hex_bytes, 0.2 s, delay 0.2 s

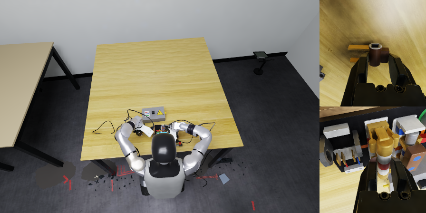R 49 1125 510, -25 91 32, -96 -26 -1, 17. L -159 1148 487, -5 100 -8, -53 -10 -84, 28. Camera 1181, -1 85 53, 100 1 0

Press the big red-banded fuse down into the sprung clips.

8167E982D800800800FE18037FC845800800800D0B
